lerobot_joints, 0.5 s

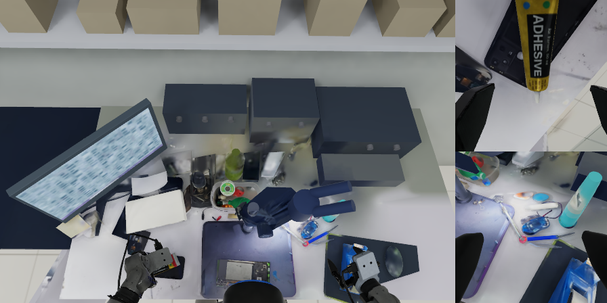R joints 16 -40 -72 -52 14 76 83, 164 -277 233, 76 31 -57, 37 -93 -1, 82. L joints 22 78 7 -28 1 46 -62, 136 299 84, 0 0 -100, -90 -43 0, 80. Camera 59 59 1129, 43 -1 -90, 0 -100 1
{"right_j1.pos": 16.3, "right_j2.pos": -39.5, "right_j3.pos": -72.4, "right_j4.pos": -51.5, "right_j5.pos": 14.4, "right_j6.pos": 76.1, "right_j7.pos": 83.3, "right_grip.pos": 100, "left_j1.pos": 21.9, "left_j2.pos": 77.9, "left_j3.pos": 6.8, "left_j4.pos": -27.9, "left_j5.pos": 1.3, "left_j6.pos": 45.8, "left_j7.pos": -62.3, "left_grip.pos": 98}

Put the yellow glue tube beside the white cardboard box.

{"right_j1.pos": 16.3, "right_j2.pos": -39.5, "right_j3.pos": -72.4, "right_j4.pos": -51.5, "right_j5.pos": 14.4, "right_j6.pos": 76.1, "right_j7.pos": 83.3, "right_grip.pos": 100, "left_j1.pos": 8.0, "left_j2.pos": 68.2, "left_j3.pos": -13.1, "left_j4.pos": -11.9, "left_j5.pos": 7.7, "left_j6.pos": 39.4, "left_j7.pos": -55.5, "left_grip.pos": 72}
